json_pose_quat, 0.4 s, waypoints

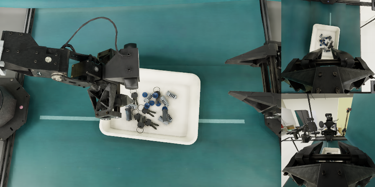R 4 -183 317, 1 100 6, 100 -1 -1, 61. L 3 36 206, 0 -55 -83, -100 -4 2, 34. Camera -179 -3 797, 29 2 -96, 2 -100 -2
{"right": {"position": [0.004, -0.183, 0.317], "rotation": [0.514, -0.491, -0.480, -0.514], "gripper": 0.061}, "left": {"position": [0.003, 0.036, 0.206], "rotation": [0.208, 0.691, -0.663, 0.200], "gripper": 0.034}}

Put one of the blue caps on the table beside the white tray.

{"left": {"position": [0.005, -0.001, 0.138], "rotation": [0.027, 0.719, -0.694, 0.024], "gripper": 0.033}}
